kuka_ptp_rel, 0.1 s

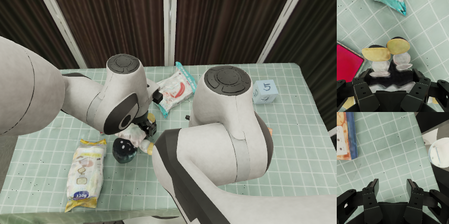R joints -5 -21 34 -158 18 139 77, 337 -79 172, 0 0 -100, -95 30 0, 50. L joints 12 11 -27 -144 12 153 -38, 440 115 73, -1 1 -100, -54 -84 0, 69. Camera 133 -2 756, 48 3 -88, 6 -100 0

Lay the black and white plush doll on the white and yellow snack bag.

R: GRIP(50.0)
L: PTP_REL {A1 -0.19, A2 0.01, A3 0.19, A4 0.02, A5 0.00, A6 0.02, A7 -0.01}
L: GRIP(59.5)
